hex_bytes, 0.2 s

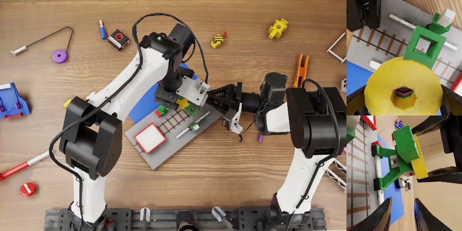R 97 807 317, -98 10 18, -3 -95 32, 25. L 8 782 312, 22 97 -6, -43 4 -90, 68. Camera 890, -1 95 31, 100 1 0

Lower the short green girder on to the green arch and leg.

81D7EE7E77F07FE7A7B9E81B84F8307B67FD81AB1C
